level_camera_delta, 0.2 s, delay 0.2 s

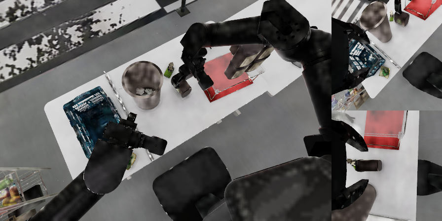R 100 826 411, -2 100 2, -84 -1 -54, 97. L -154 681 128, -17 96 22, -34 15 -93, 88. Camera 956, 0 95 30, 100 0 0

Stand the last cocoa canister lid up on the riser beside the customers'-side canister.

R499513500501499499500 L500500500500500500501
